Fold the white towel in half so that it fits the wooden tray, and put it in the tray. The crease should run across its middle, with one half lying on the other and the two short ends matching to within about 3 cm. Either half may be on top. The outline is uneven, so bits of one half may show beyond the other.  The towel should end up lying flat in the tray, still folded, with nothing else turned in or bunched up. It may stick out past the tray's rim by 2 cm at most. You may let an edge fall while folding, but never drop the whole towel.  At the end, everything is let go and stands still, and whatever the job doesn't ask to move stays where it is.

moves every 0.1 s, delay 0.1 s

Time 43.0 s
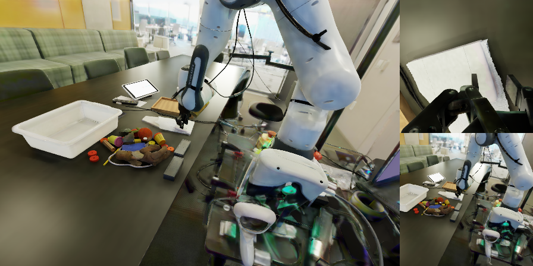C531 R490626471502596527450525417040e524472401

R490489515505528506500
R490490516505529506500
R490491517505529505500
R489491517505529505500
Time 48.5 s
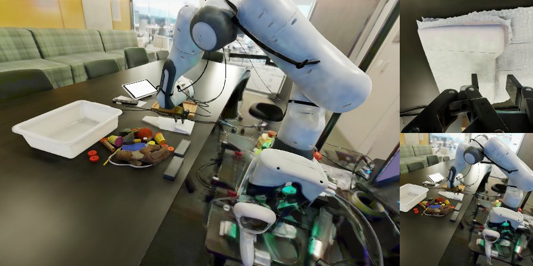C531 R484632491520593531405511528040e508494393

R495514504500497503500
R495511504500497504460
R495508504500497504460
R495505503499497504463
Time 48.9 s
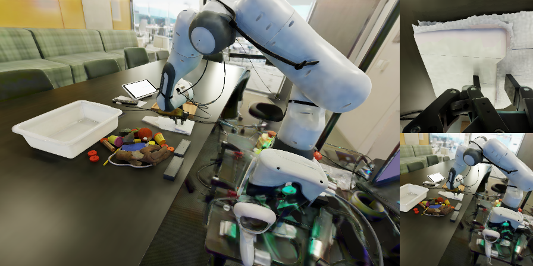C531 R484634491520593532404511527032e507497393

R495505502499497503473
R497506501499498503482
R499506500499498503490
R499507500499498503490
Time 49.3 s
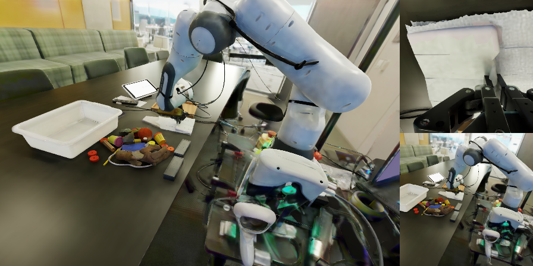C531 R483634492519593532404510527010e508497393

R499507500499497502490
R499506500499497502490
R499506500499497502490
R499506500499497502490
R499506500499497502490
R499506500499497502490
R499506500499497502490
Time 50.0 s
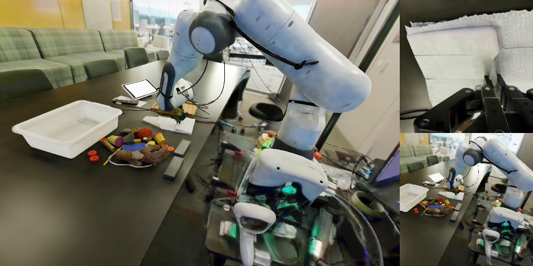C531 R483634492519593532404510527010e508497394

R499505499499498502490
R499504498
R499503497
R499503497
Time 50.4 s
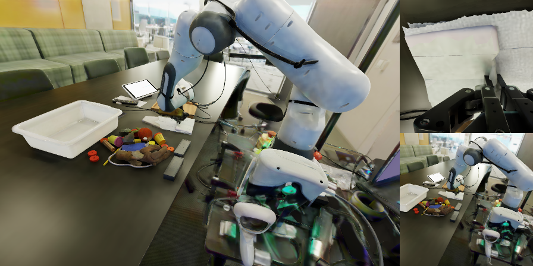C531 R483635493517593532404509526010e508497395

R500503497
R500503497
R505486496497499501490
R511469495495498501490
R518454494493497502490
R525441491491497502490
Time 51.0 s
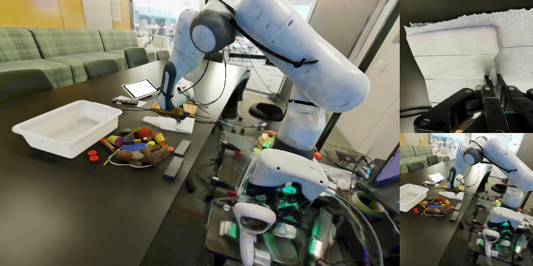C531 R483633494516593532403509524010e509494396

R533434487491496502490
R540431483491495501490
R539430480492495500490
R535430478492495500491
